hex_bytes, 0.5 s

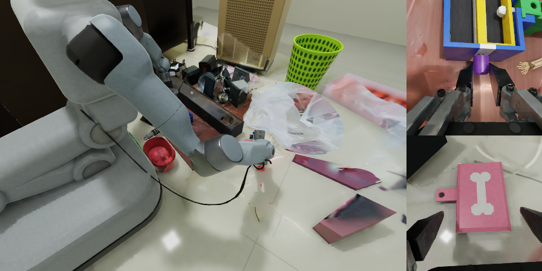R 270 866 692, 10 77 63, 99 0 -16, 95. L -195 854 1021, 24 80 -54, -72 -23 -66, 19. Camera 893, 0 74 68, 100 0 0

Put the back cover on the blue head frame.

7D47FA8C3800800800109800800800800800800FFF
